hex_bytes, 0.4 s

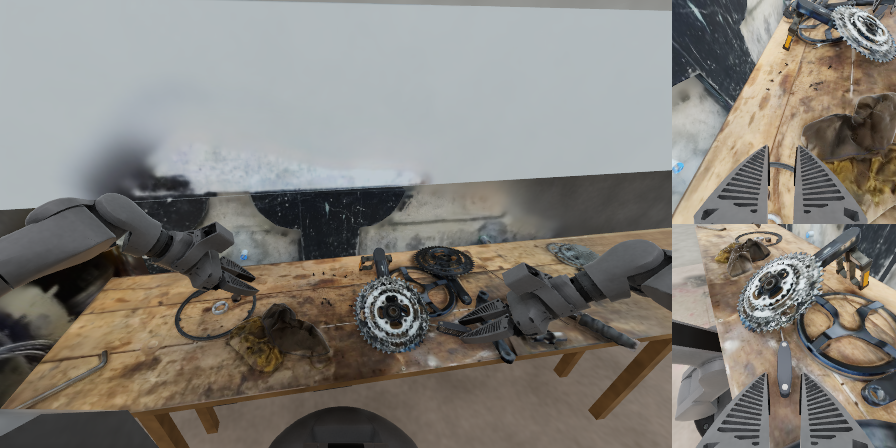R 312 549 435, -64 74 20, 30 0 95, 41. L -222 488 527, 48 79 39, 40 20 -89, 34. Base. Camera 570, 0 50 86, 100 0 0

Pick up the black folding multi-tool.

80E8078067FD8087FEA9C8147FE7F47FB80180CB4C800800800
